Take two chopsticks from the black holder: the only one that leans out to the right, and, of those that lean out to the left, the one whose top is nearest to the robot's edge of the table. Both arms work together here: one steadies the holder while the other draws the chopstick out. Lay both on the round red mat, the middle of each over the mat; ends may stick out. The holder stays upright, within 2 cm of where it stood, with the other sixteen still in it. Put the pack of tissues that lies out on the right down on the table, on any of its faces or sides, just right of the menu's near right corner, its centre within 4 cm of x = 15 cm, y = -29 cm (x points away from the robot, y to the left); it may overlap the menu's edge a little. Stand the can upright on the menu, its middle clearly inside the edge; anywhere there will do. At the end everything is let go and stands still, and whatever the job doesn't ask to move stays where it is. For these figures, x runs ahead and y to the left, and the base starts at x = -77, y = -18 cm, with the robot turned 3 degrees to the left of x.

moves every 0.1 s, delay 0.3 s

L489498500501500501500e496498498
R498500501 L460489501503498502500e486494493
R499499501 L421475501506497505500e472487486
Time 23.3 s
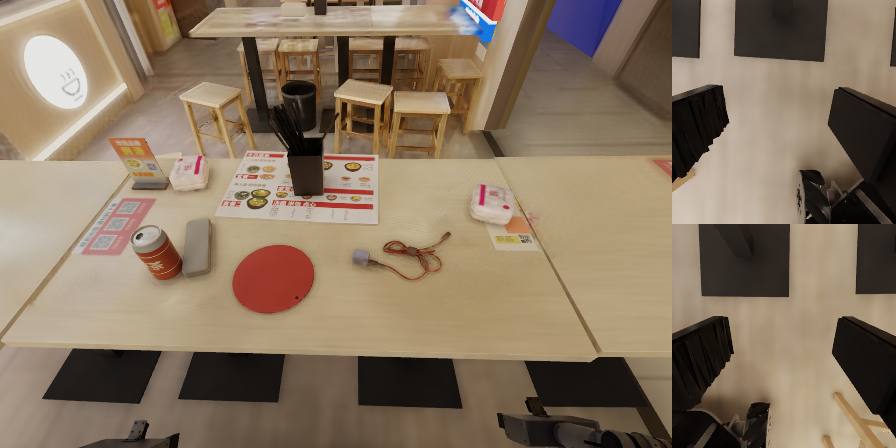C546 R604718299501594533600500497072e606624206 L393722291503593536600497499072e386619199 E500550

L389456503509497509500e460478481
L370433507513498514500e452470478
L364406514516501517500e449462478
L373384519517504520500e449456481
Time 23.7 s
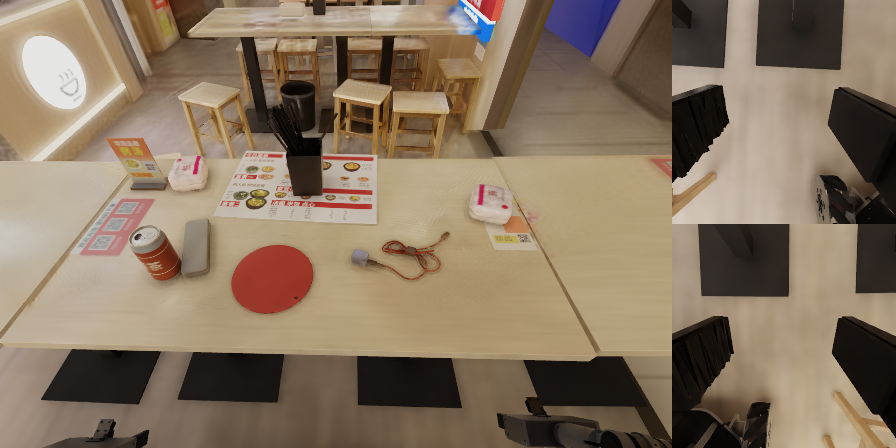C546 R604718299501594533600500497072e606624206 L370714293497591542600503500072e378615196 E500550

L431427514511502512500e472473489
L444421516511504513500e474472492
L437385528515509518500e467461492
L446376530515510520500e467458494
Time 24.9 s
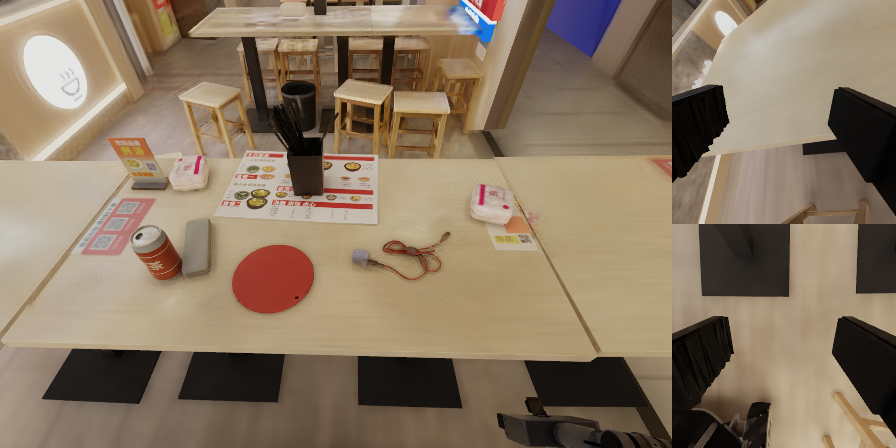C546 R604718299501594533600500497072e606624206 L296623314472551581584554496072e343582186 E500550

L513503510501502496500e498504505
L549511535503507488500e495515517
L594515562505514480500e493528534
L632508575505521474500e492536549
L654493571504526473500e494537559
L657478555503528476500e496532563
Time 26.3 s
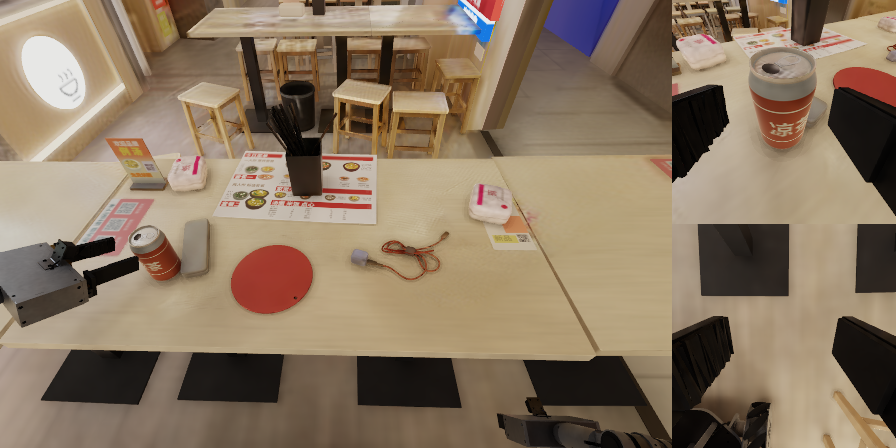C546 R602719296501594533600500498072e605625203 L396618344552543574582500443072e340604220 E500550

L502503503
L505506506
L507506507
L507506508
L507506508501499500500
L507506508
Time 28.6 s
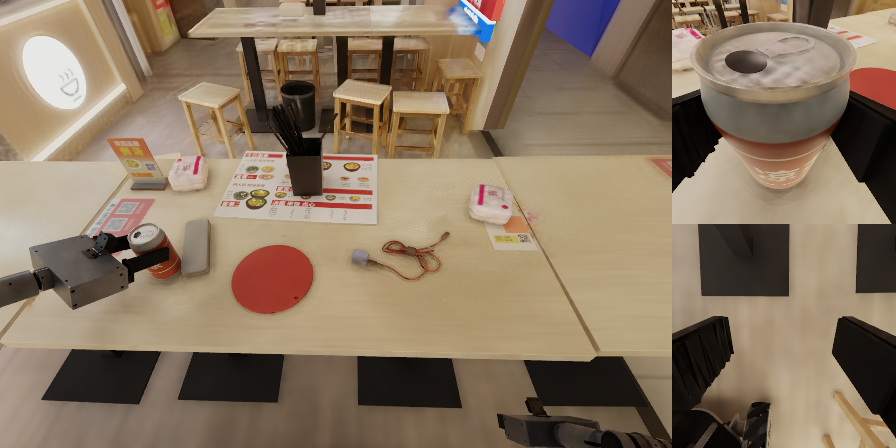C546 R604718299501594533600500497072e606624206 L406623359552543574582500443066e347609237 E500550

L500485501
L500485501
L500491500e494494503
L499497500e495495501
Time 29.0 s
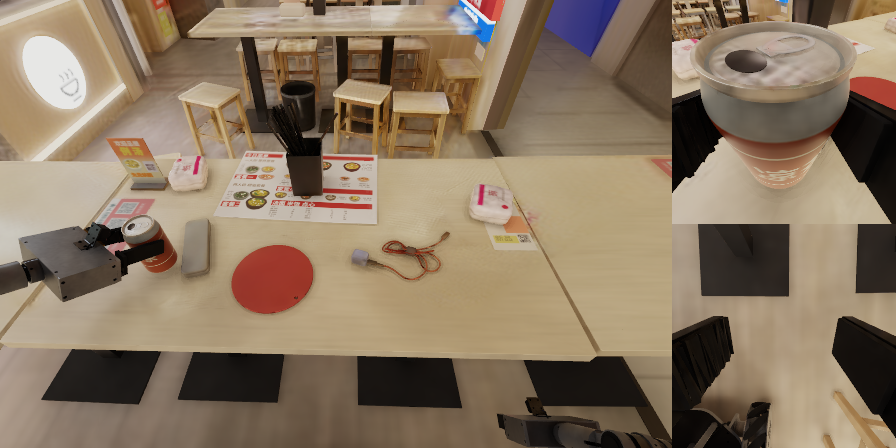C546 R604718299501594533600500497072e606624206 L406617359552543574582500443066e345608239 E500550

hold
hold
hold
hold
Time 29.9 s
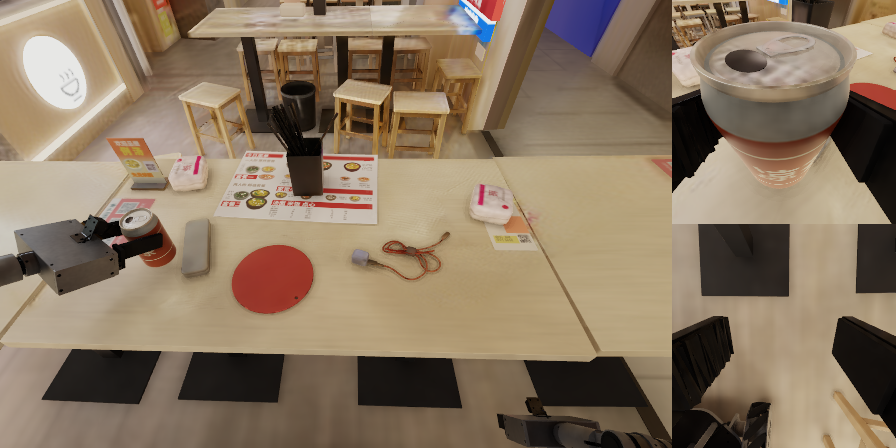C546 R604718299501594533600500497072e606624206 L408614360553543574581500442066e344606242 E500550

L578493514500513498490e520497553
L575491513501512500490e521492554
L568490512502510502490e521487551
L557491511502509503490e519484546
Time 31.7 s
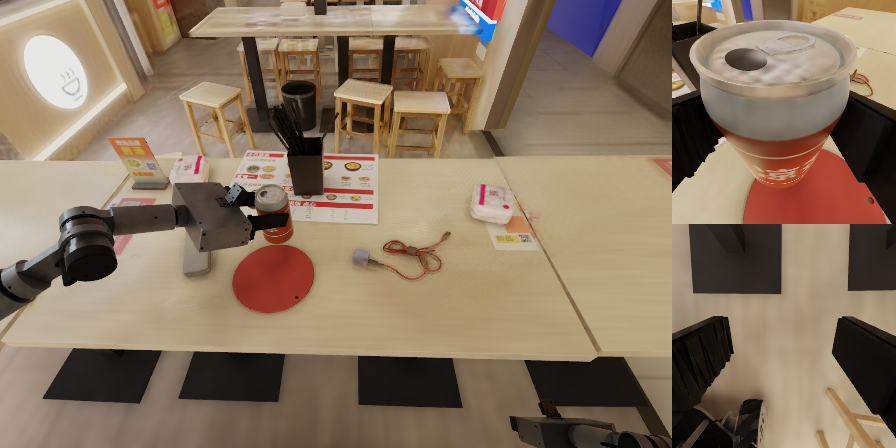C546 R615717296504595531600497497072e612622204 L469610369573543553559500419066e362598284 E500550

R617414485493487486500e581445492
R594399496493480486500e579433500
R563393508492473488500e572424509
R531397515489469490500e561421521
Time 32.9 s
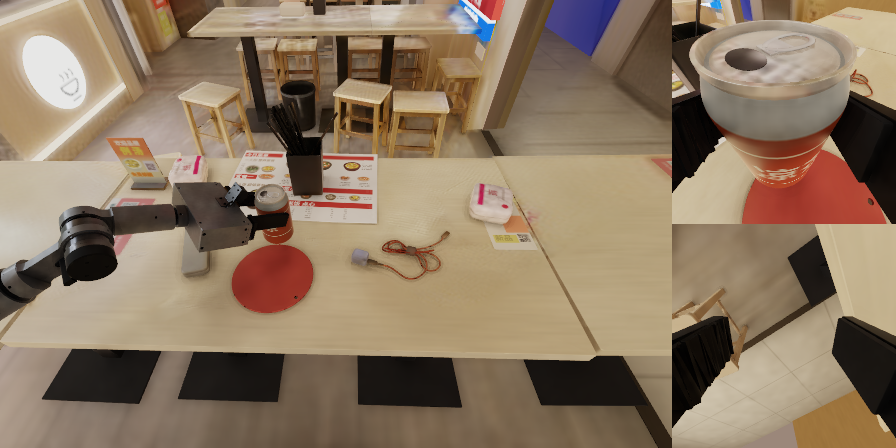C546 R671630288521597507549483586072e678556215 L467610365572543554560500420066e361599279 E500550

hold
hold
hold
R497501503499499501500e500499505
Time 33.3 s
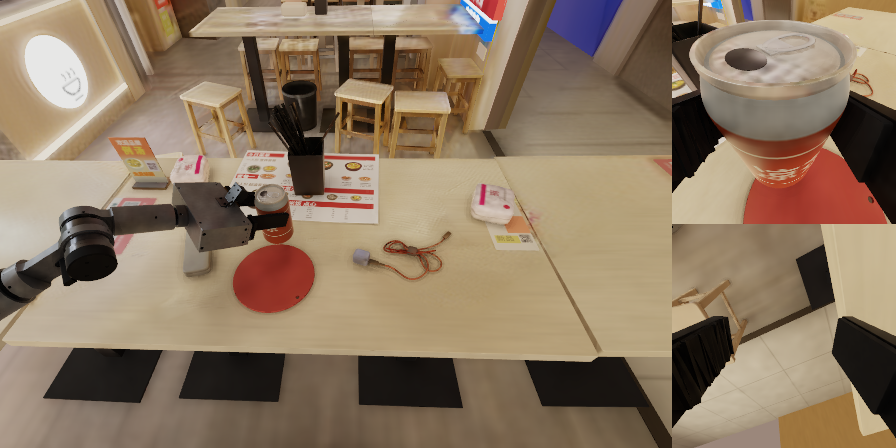C546 R670628290522597504542486590072e680552222 L469610369573543553559500419066e362598284 E500550

R490504511497494504500e501495516
R481507521495489507500e500490531
R474508529493486508500e498485544
R470506537493483509500e494481554
R470502544494482508500e489478558
R472499548496484506500e483475559
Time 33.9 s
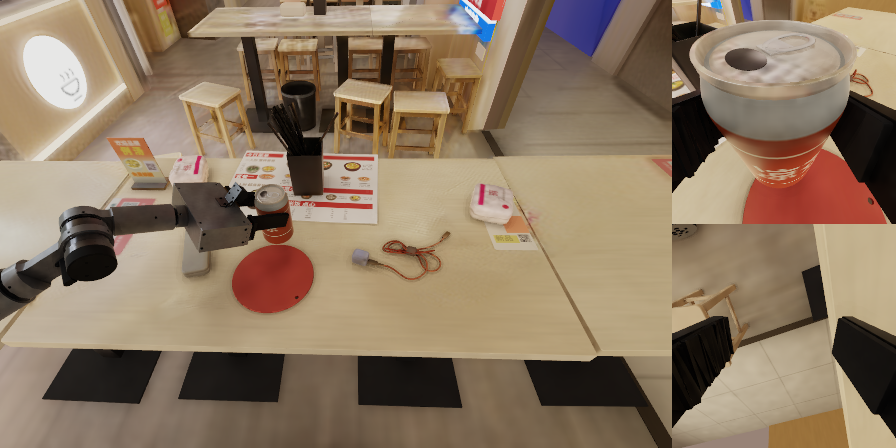C546 R664630296514599501532494595072e680549231 L469610369573543553559500419066e362598284 E500550

R473494552498486505500e478474556
R477493550500487503500e475476550
R481488549503489502500e476476540
R486486541503492501500e479482529
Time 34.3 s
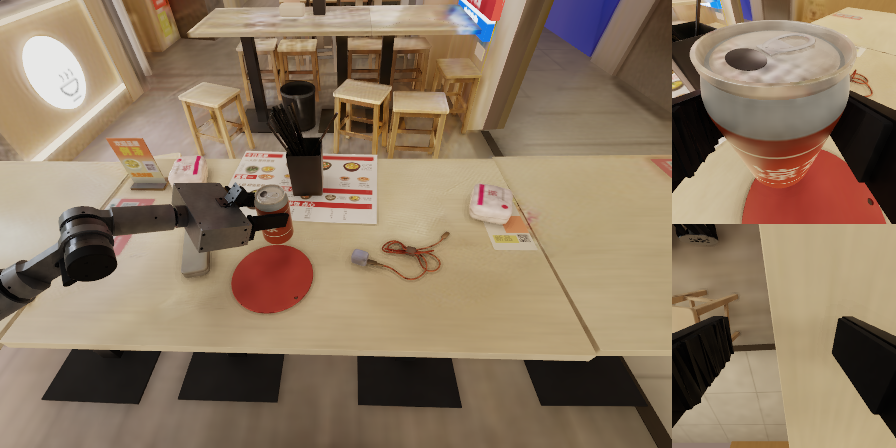C546 R650631313502600496507504600072e674540251 L467610365572543554560500420066e361599279 E500550

R492492524502496500500e487490517
R497497509e495496506
hold
hold
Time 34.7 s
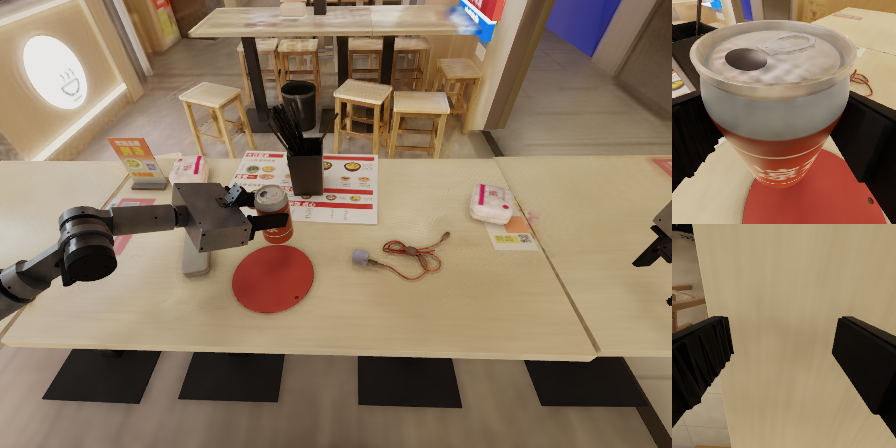C546 R644626335499600500493500600072e667532270 L469610369573543553559500419066e362598284 E500550

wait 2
B505502500
B510504501
B514505501
B517507501
B517507500
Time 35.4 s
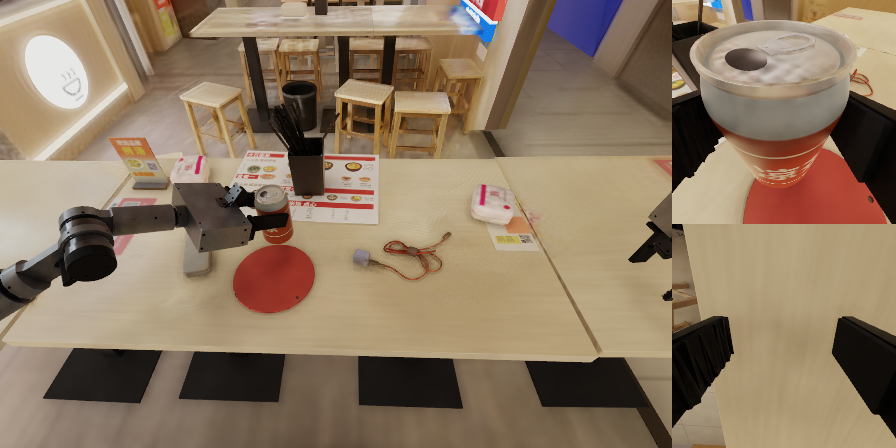C546 R644626336500600500493500600072e666531272 L469610370573543553559500419066e362598285 E500550

B517507500
B517507501
B518507501
B518507501
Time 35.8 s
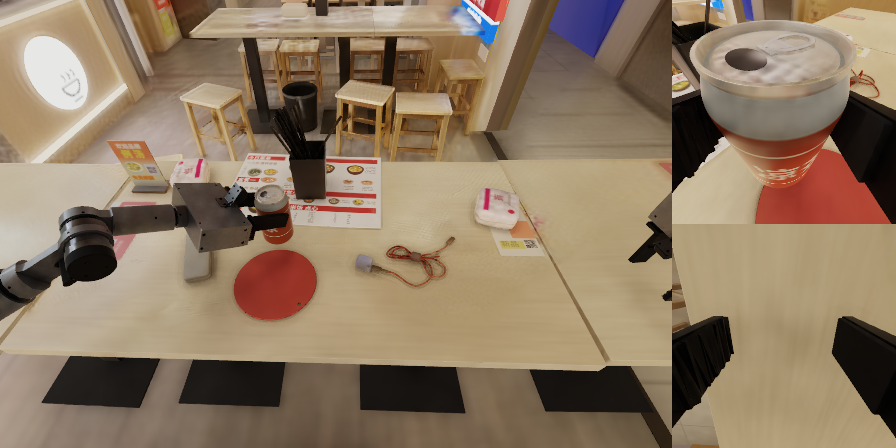C546 R648628335500600500493500600072e670533271 L473612369573543553559500419066e366601285 E500550

B518507501
B518507500
B517507501
B517507501
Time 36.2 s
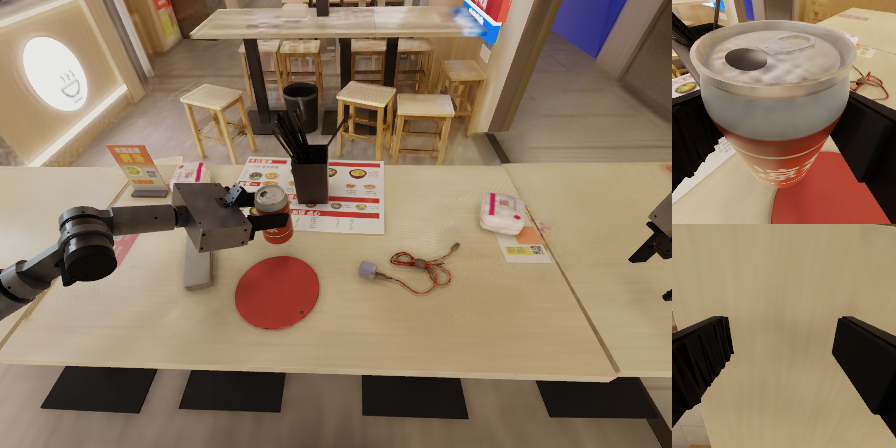C547 R643627333500600500493500600072e664532268 L468610368573543553558500419066e361599284 E500550

B517507501
B517507501
B518507501
B518508501
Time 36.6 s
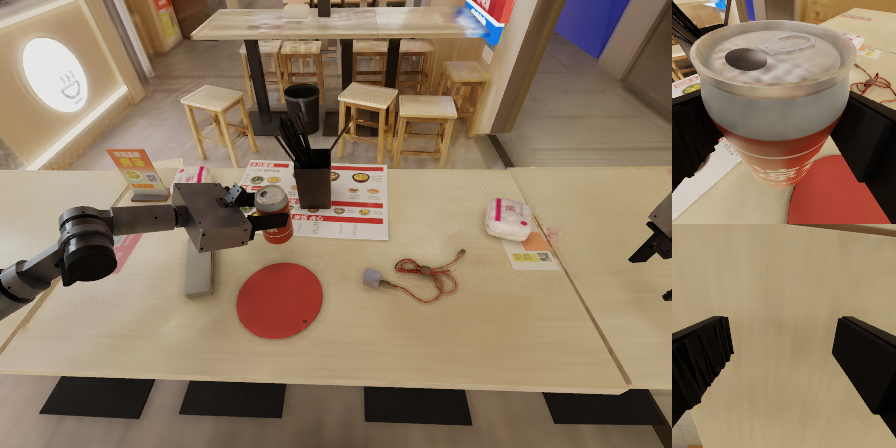C546 R644626331500600500493500600072e666531266 L469610364573543553559500419066e362599279 E500550

B518508501
B518508500
B517507501
B517507501
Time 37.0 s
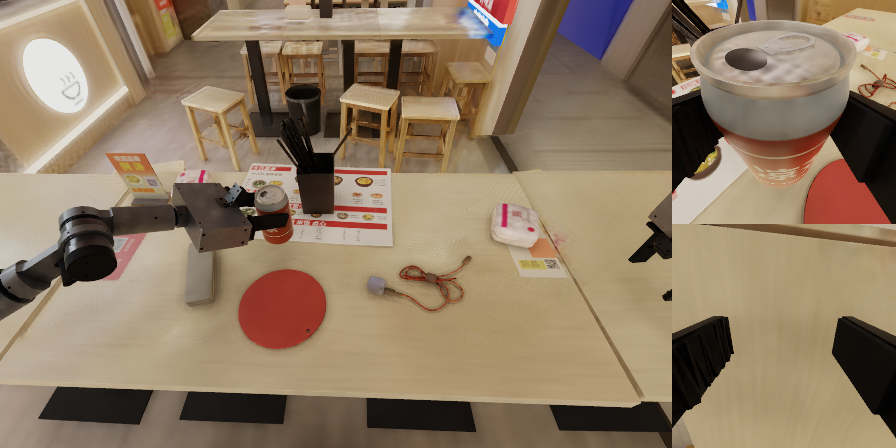C546 R642628335500600500492500600072e664533271 L467612368573543554559500420066e360600282 E500550

B517507501
B517507501
B518507501
B518507500
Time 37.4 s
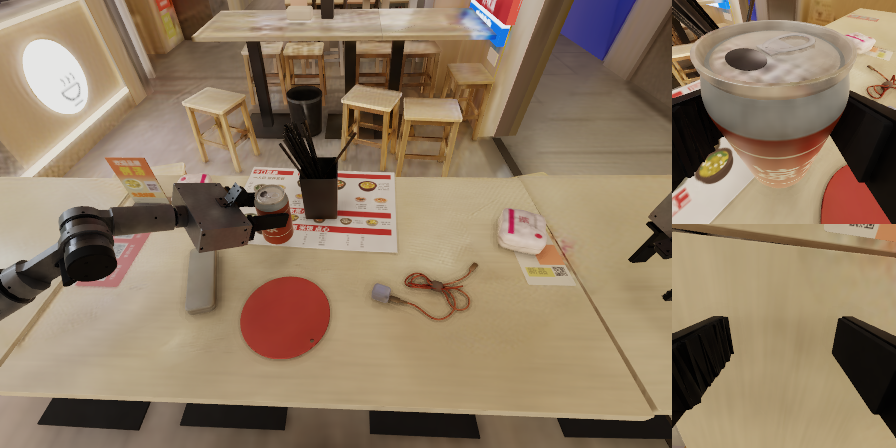C546 R642624337500600500492500600072e664529273 L467608370573543554560500420066e360597284 E500550

B518507500
B518507501
B517507501
B517507501
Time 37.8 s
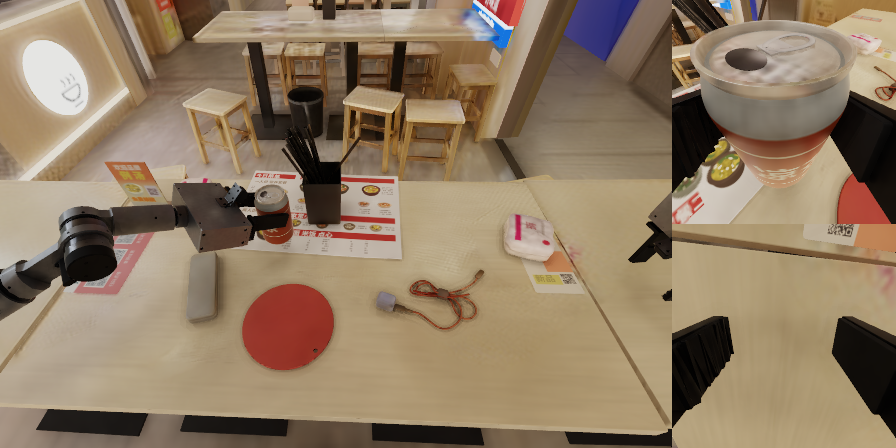C546 R643626330500600500492500600072e665531266 L468610363573543553559500419066e361599277 E500550

B517507501
B517507501
B518507501
B518507501
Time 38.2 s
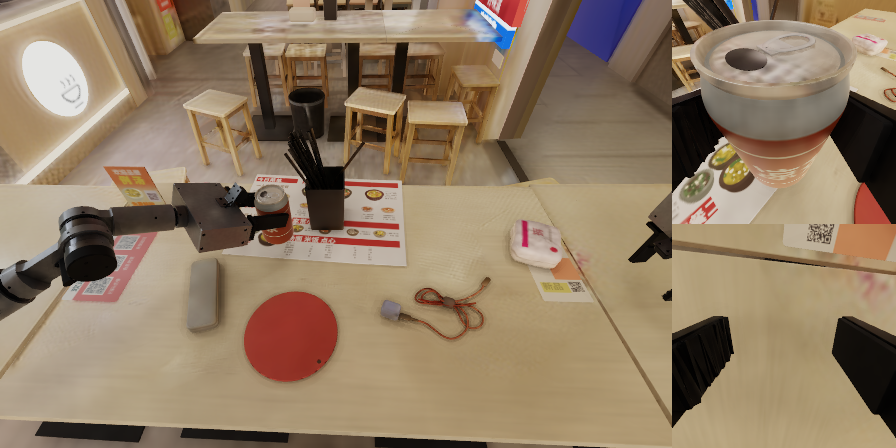C547 R643628332500600500494500600072e664533267 L468612367574543552558500419066e361600283 E500550

B518507501
B517508500
B517508500
B517507501
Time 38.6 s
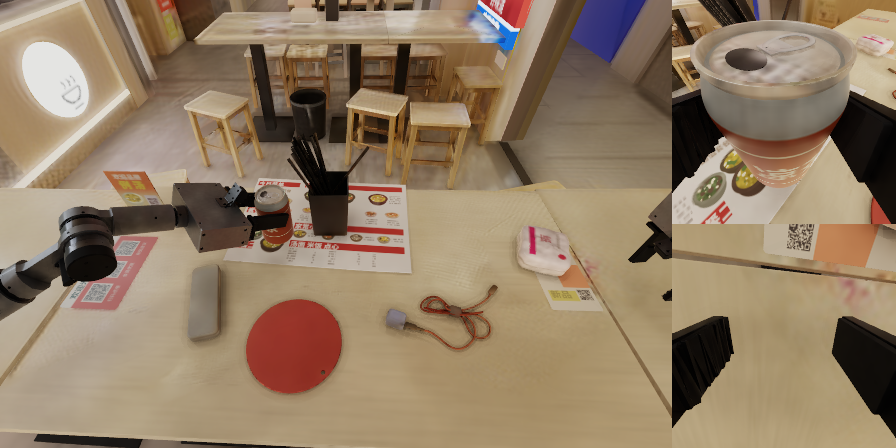C546 R642627333500600500493500600072e664532269 L467610367573543553559500419066e360599282 E500550

B517507501
B518507501
B518507501
B518507501
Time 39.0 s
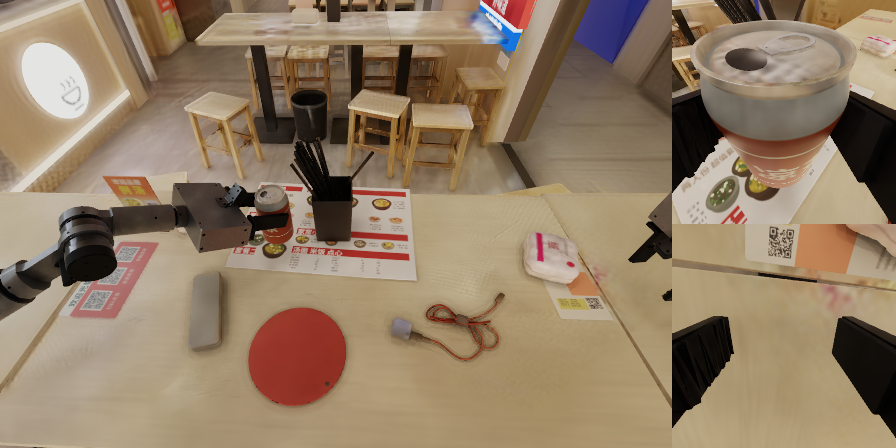C546 R644626334500600500493500600072e666531269 L469610368573543553559500419066e362599283 E500550

B518507501
B517507501
B517507501
B517507500
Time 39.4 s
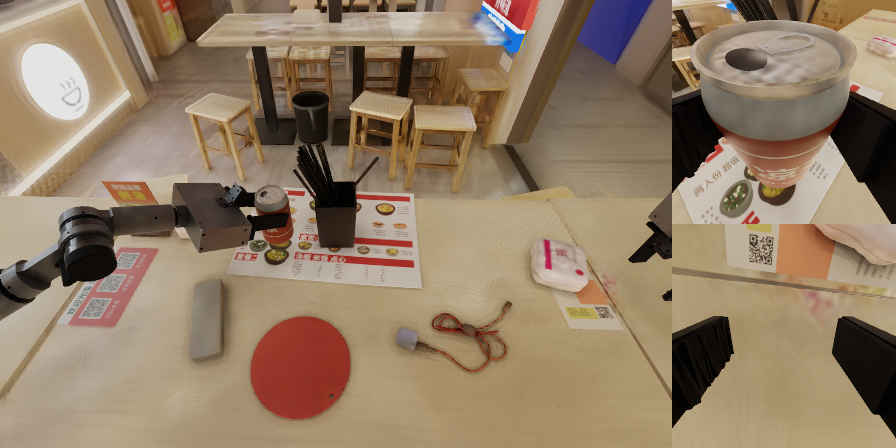C546 R647628332500600500492500600072e670533267 L472612365573543553559500419066e366601279 E500550

B517507501
B518507501
B518507501
B518508501
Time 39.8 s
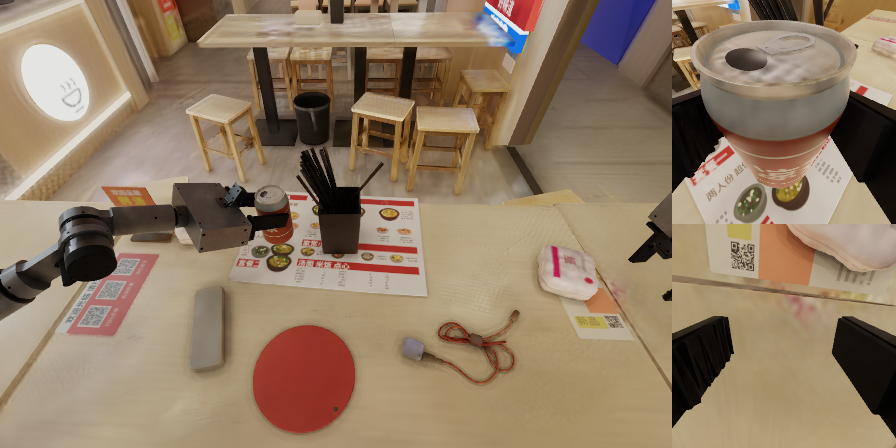C545 R643625336500600500492500600072e666530271 L468609368573543554559500420066e362598283 E500550

B518508501
B517508500
B517507500
B517507501
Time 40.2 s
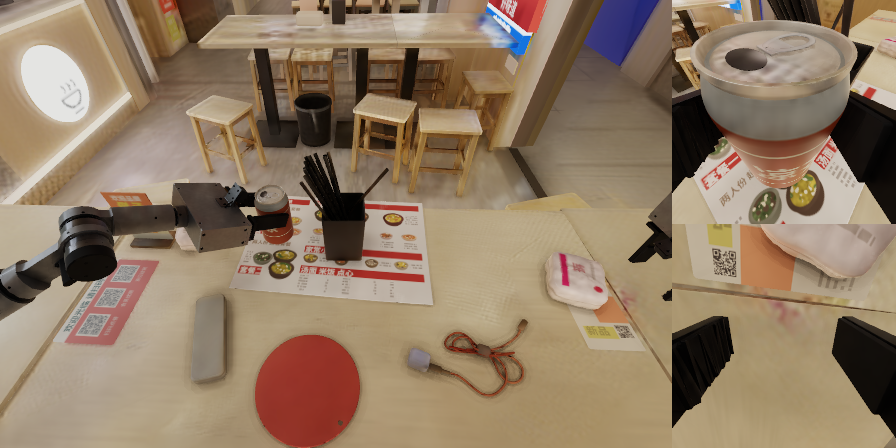C546 R647624336500600500493500600072e668530271 L472608370573543553559500419066e364597285 E500550

B517507501
B518507501
B513505501
B508503500
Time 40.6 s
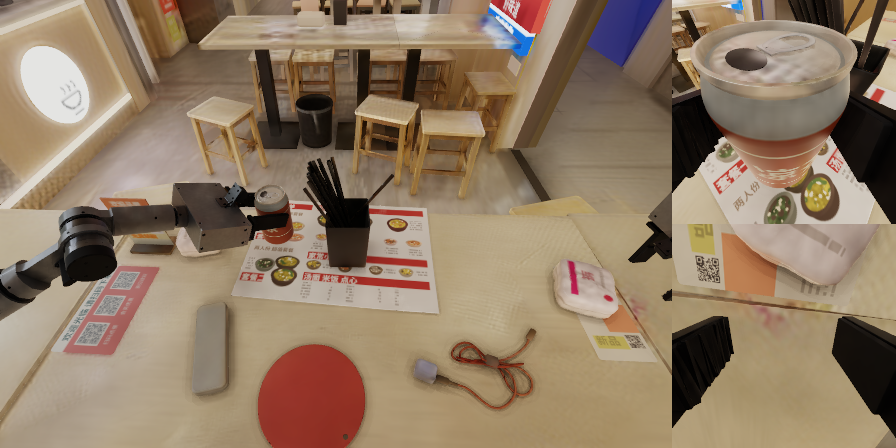C546 R643627334500600500493500600072e664532269 L468611369573543553558500419066e360600284 E500550

hold
hold
hold
hold
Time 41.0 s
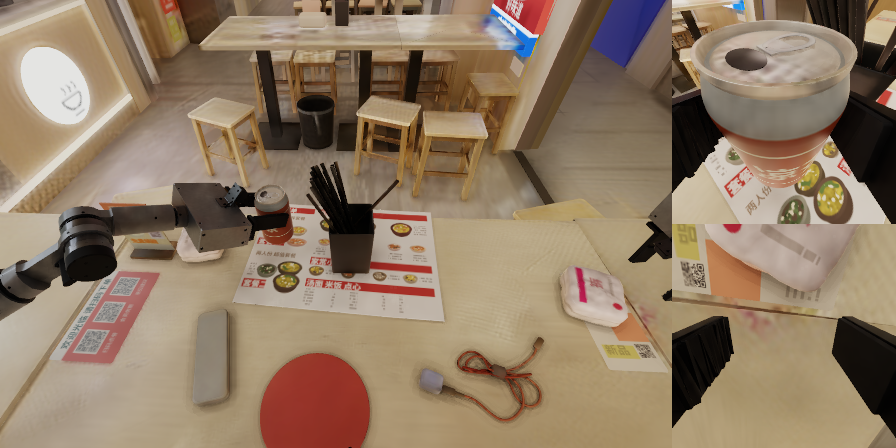C548 R642629326500600500493500600072e664534261 L467613359573543553559500419066e360602274 E500550

R500506500 L501501501
R499512500 L501502501
R499515500 L501502500
R499514500500499500500 L501502500
R500514500 L501502500
R500514500 L501502500
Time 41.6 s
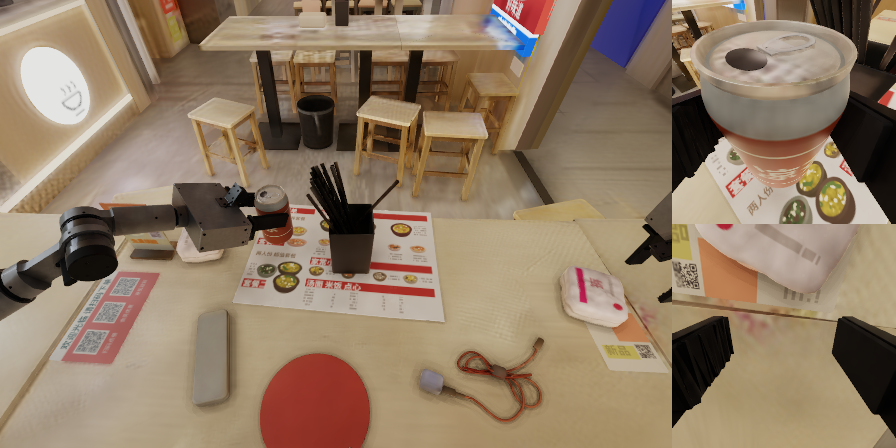C548 R641632326499600500493499600072e663535262 L467613360573543553559500419066e360602274 E500550

R498514499 L501502500
R496513499 L501502500
R493510499 L501502500
R491508498 L501503500
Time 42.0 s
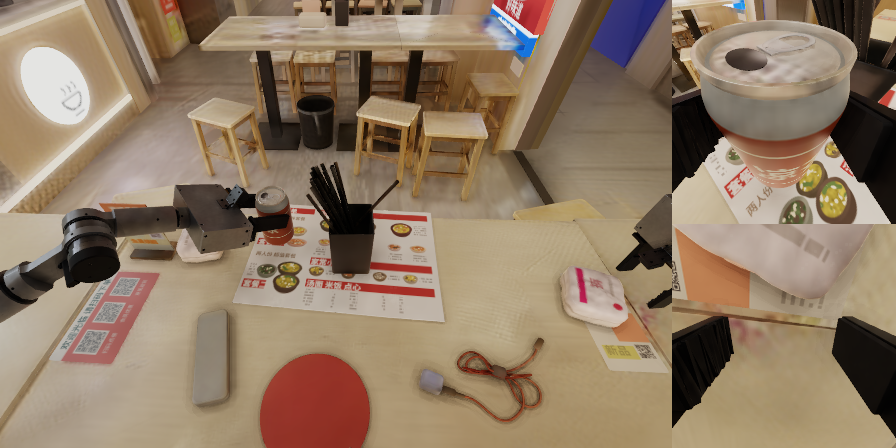C548 R641638326499600501492499600072e662535264 L467614360573543553559500419066e360602274 E500550

R488504498499499501500 L502503500
R486501499 L501502501
R486501499500500501500 L501502501
R486500499 L501502500
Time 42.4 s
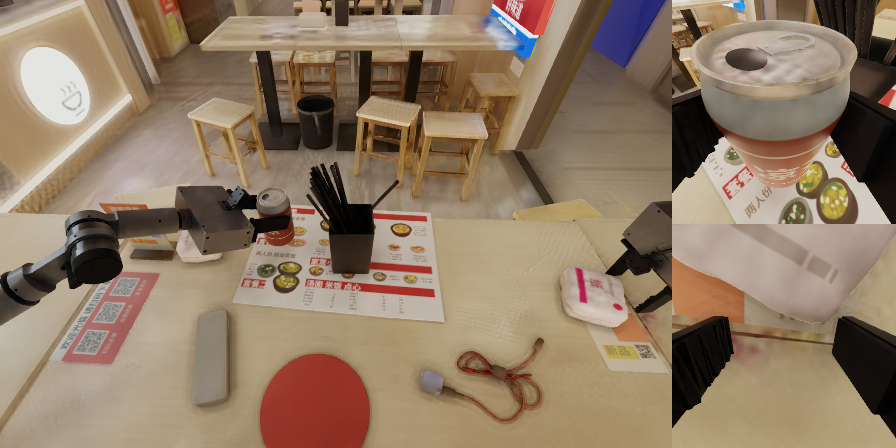C548 R638642326499600500492499600072e661536266 L467615360573543553559500419066e360603274 E500550

R487500499500500501500 L501502500
R486500499500500502500 L501502500
R486500499 L501502500
R486500500499500502500 L501502500
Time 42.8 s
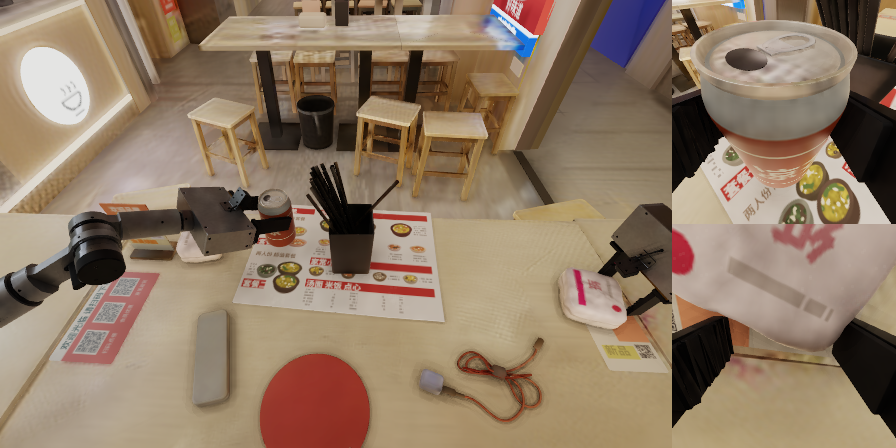C548 R632642326498600500492500600072e659536268 L468616360573543553559500419066e361603274 E500550

R486500500499500503500 L501502500
R486501499 L501503500
R486501499500500503500 L501503500
R486500500500500503500 L502502500
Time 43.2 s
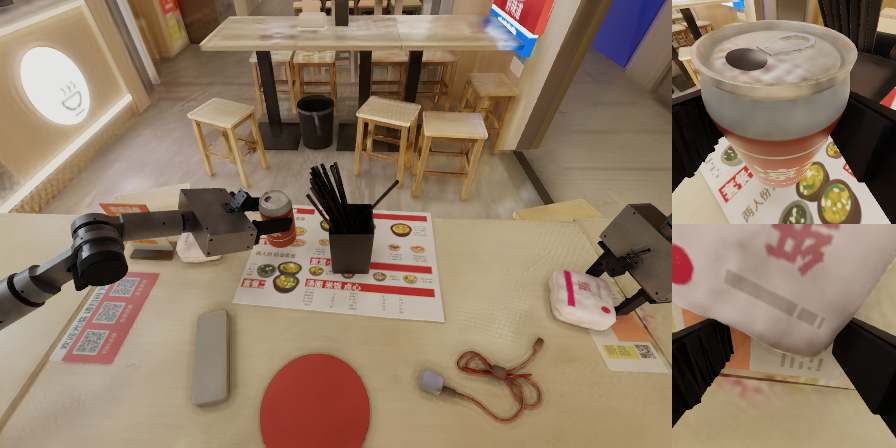C548 R626642326495600499492500600072e658535269 L468617360573543553559500419066e361603274 E500550

R487500500499500503500 L501502500
R486500499499500504500 L501502500
R486500499500500504500 L501502501
R486500500500500504500 L501502501
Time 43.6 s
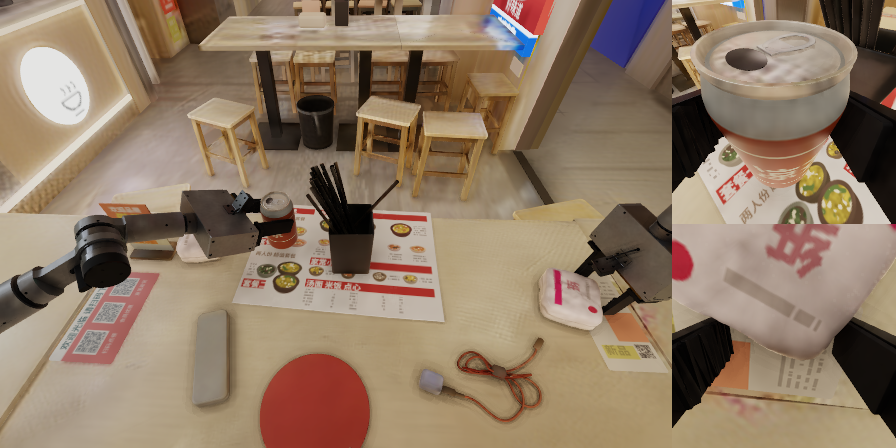C548 R620642326491600499492500600072e657536270 L469618360573543553559500419066e362604274 E500550

R486500499499500504500 L501502500
R486501498499500504500 L501502500
R486501499499500505500 L501503500
R487500499499500505500 L501502500
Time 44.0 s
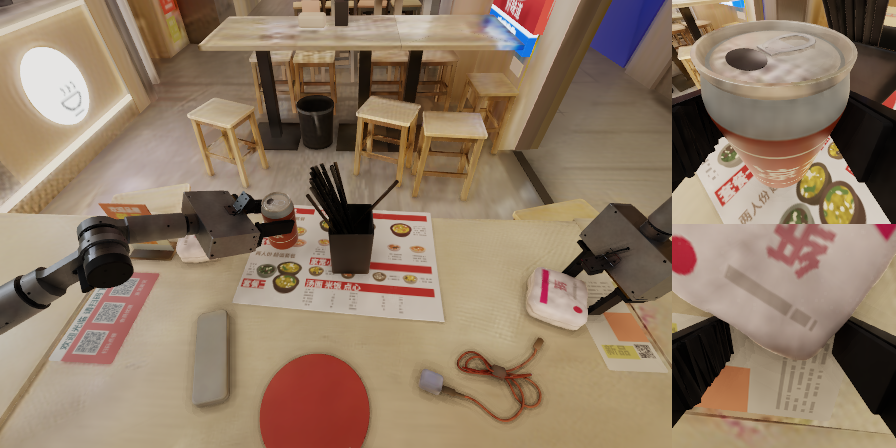C548 R614642326485599499492500600072e656537271 L469619360573543553559500419066e362604274 E500550

R487500498500500504500 L501502500
R486500498500500504500 L501502500
R486500497499500504500 L502502500
R486500497499500504500 L502502500
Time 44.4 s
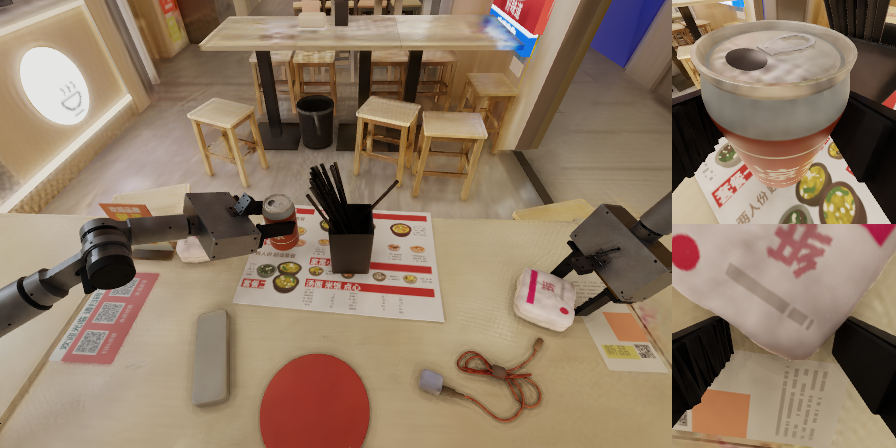C548 R608642326478597498492500600072e656538272 L469620360573543553559500419066e362604274 E500550

R486500497499500504500 L501502500
R487501497500500504500 L501502500
R487501497500500504500 L501504500
R486500496499500503500 L501505500
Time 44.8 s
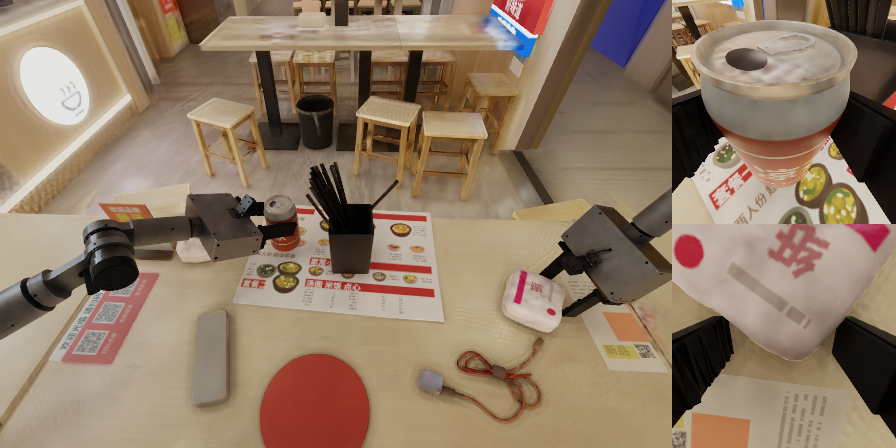C548 R602642325472596497492500600072e656538272 L470621361573543553559500419066e363605273 E500550

R486500496499500503500 L501508500
R487500496500500503500 L500511500
R487500496500500503500 L500510500
R486500496 L500507500
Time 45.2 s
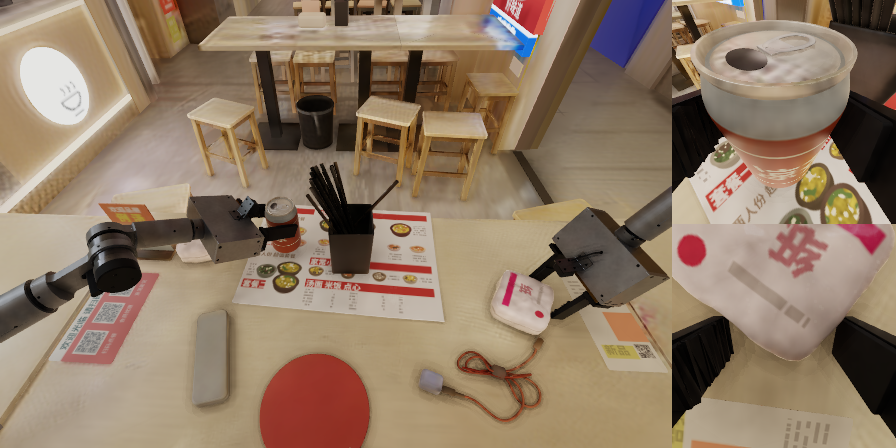C548 R596642324467594497492500600072e655539273 L470622361573543553559500419066e363605273 E500550

R487500497499500502500 L500505500
R486500497499499503500 L500505500
R486501496 L500503500500500501514
R487500496500500502500 L500501500500500501507
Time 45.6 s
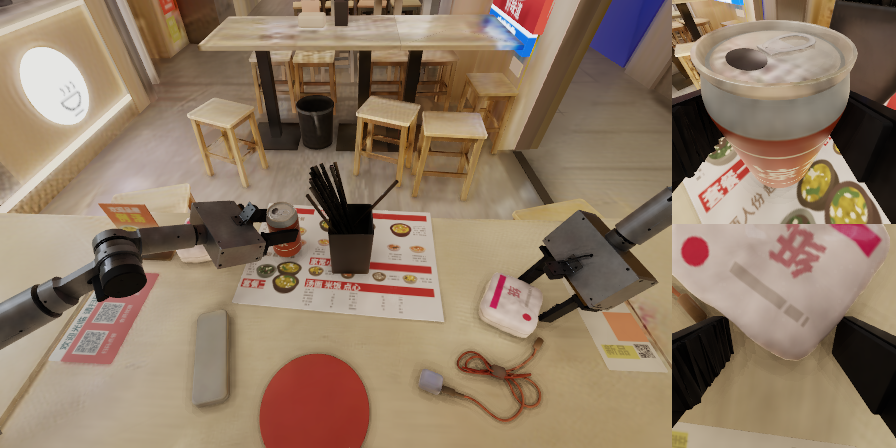C548 R591642323463593497492500600072e655540273 L470626361573543553559500419066e363606272 E500550

R487500496
R487500496500500502500
R488499497 L497495498
R491498497499500501500 L495491495
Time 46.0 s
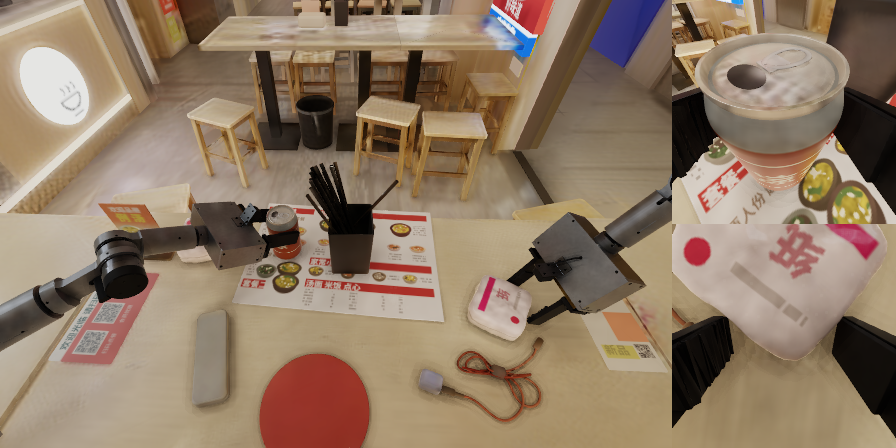C548 R585642322460592496491500600072e654540275 L470627361573543553559501419072e363606272 E500550

R499494499 L494489495
R506490501 L494488496
R508489502 L493488496
R508489502 L493489495
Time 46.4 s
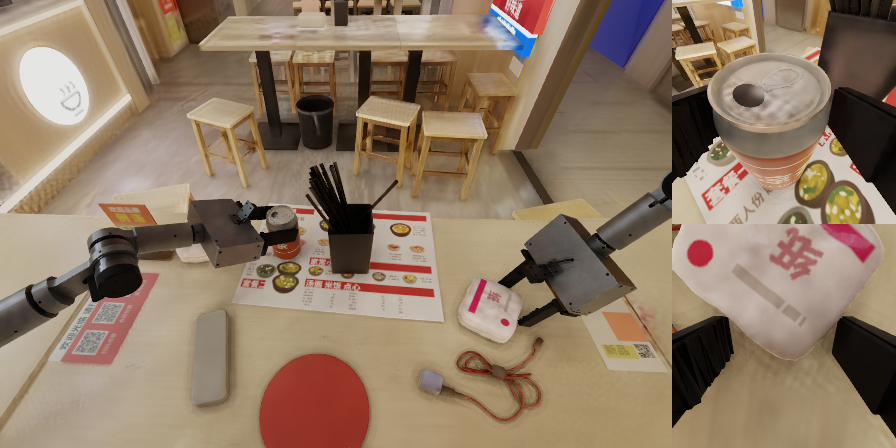C548 R581641320458591496491501600072e653540275 L469623360573543553559501419072e362606272 E500550

R505487501 L494489495
R502486501 L494489496
R501486501 L494489496
R500486501 L494488496
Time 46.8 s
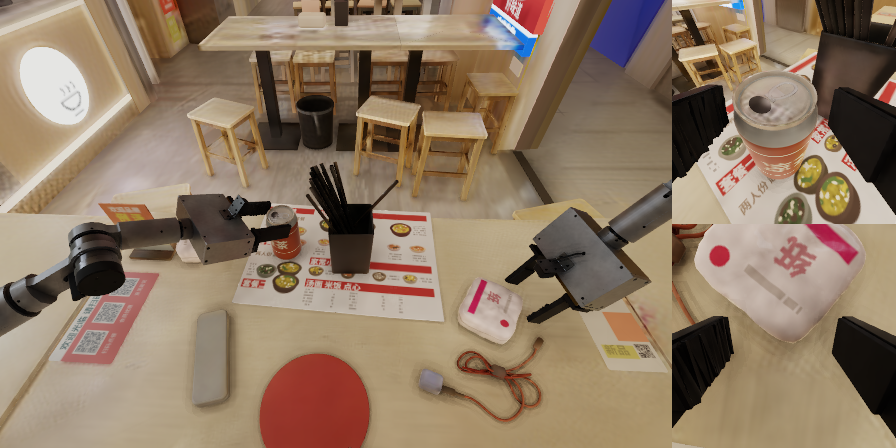C548 R583637320458591495491501600072e655539273 L467618358573543553559501419072e359604272 E500550

R500486501500500500460 L495488496
R500486500501500500460 L495487497
R500486500501501501479 L495487497
R499486501500500501490 L496487497
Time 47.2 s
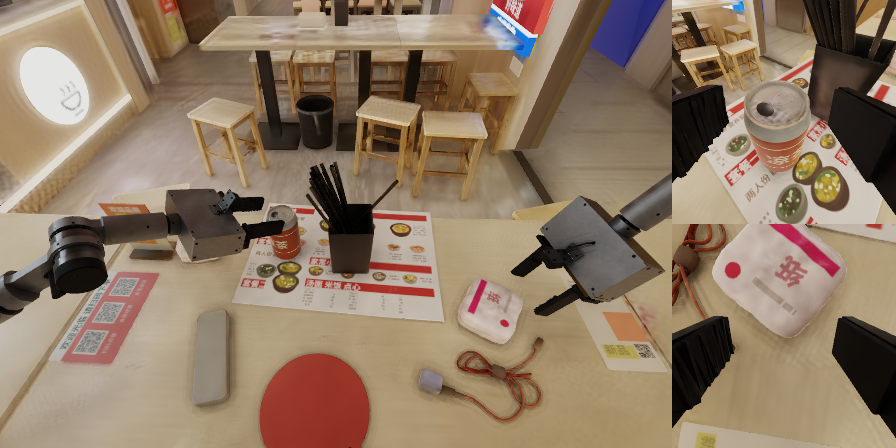C548 R584631321458591495491501600060e656537272 L464614356573543553559501419072e357602271 E500550

R499492501 L498493498
R500497501 L499498499
hold
hold
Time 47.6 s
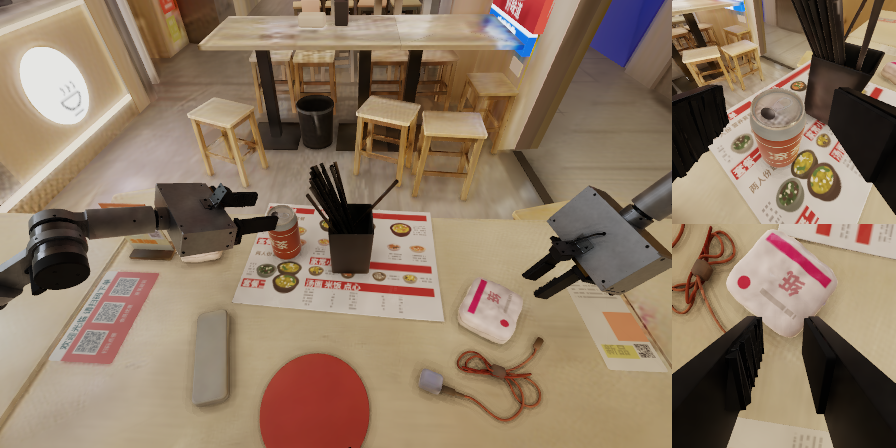C548 R584626320458590496491500600028e657536270 L462609355573543553559501419072e355600272 E500550

hold
L503500498500501499500e500500501
L511497493500504498500e500498501
L521494486501507496500e499496503
L529490479502510493500e498495503
L533488472502512491500e498494503
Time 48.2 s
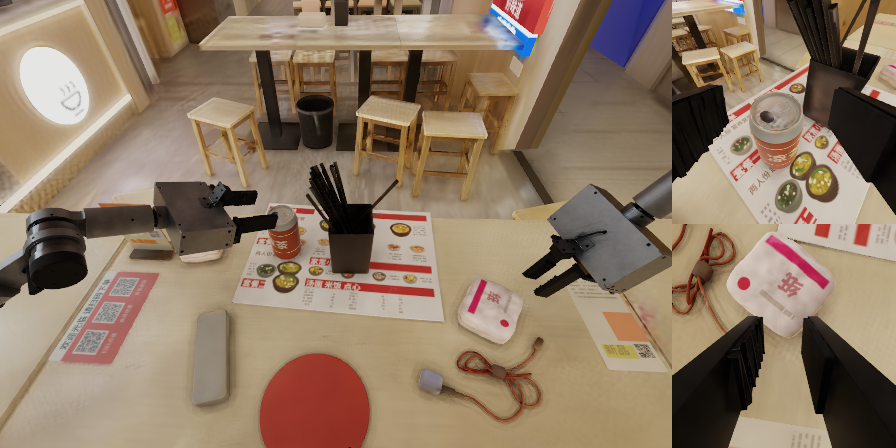C548 R584625320458590496491500600027e657536270 L463608354574542552558500418072e354600272 E500550

L535485468501513489500e497493504
L534483466500512487500e497492505
L531481468500510485500e497491505
L525481472499508485500e497490505
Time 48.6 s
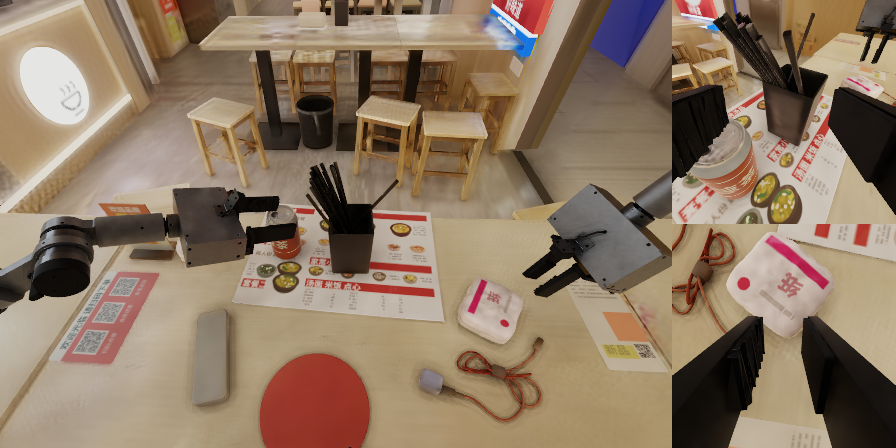C548 R584625320458590496491500600027e657536270 L476603343586531540544495410072e354598273 E500550

L518482478498505484500e497490505
L511484487497501484500e497490505
L504489496495497486500e497490504
L498494503495494488500e497491504
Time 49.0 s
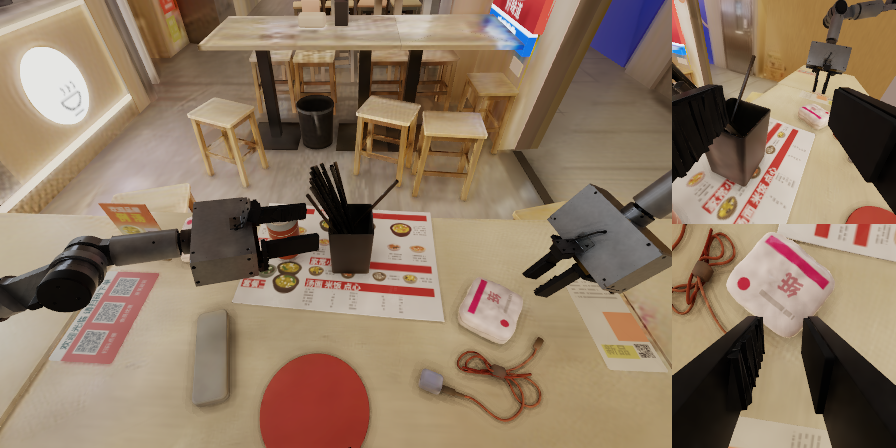C548 R584625320458590496491500600027e657536270 L488594330596510527529486405072e353594276 E500550

L491501511494491491500e497491504
L486508516494488493500e497492503
L483513519494487495500e498493503
L481518519494488498500e498493502
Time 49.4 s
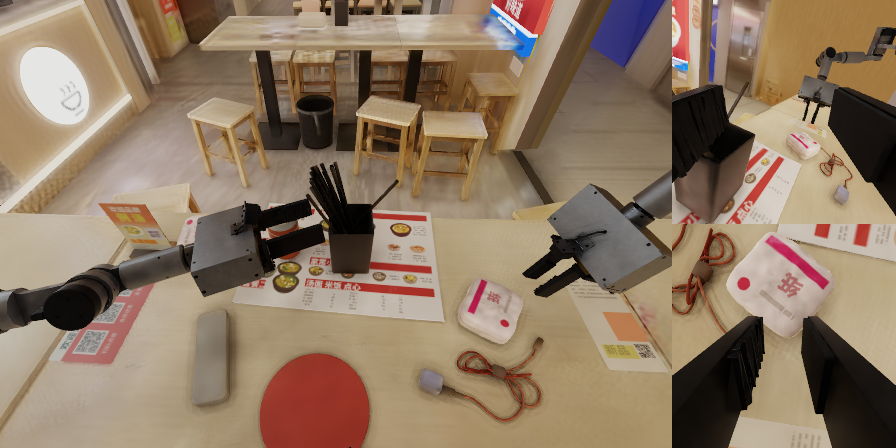C548 R584625320458590496491500600027e657536270 L489590329594492534531473409072e352590278 E500550

L480519518494488499500e498494502
L482518515495489500500e499495502
L486515511497492501500e499497501
L492509506499496501500e499498500
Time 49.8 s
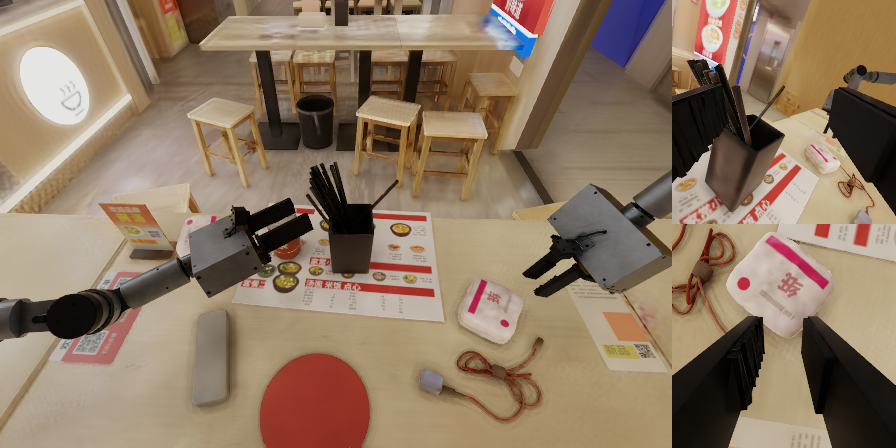C548 R584625320458590496491500600027e657536270 L481595338585490552545463419072e350587279 E500550

L497503502e500499500
hold
hold
hold
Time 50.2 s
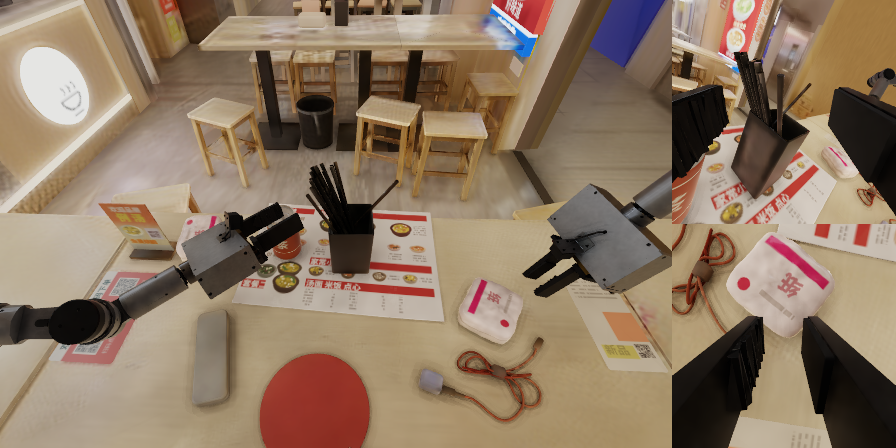C548 R584625320458590496491500600027e657536270 L477600342580493560553461425072e350586279 E500550

hold
R498500502e497499503
R492498508500501498500e490497509
R483495516500502497500e480495518
R474493523499501496500e469492525
R464490528499501496500e459490530
R454488529500502496500e451489530
